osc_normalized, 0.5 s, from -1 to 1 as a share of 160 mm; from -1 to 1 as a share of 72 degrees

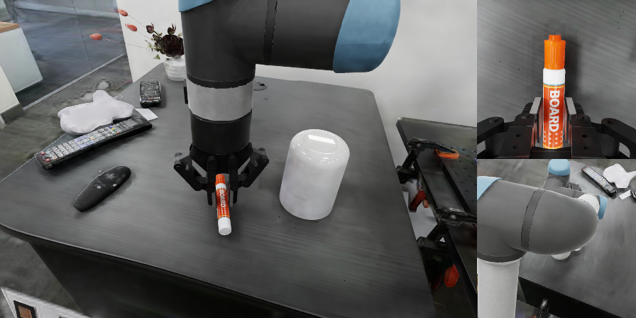R 578 170 34, -1 0 -100, -94 -34 1, 17. Camera 503 454 347, 14 -76 -63, -98 -21 4

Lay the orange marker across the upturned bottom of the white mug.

[-0.384, -0.155, 0.598, 0.001, -0.002, 0.010, 1.00]
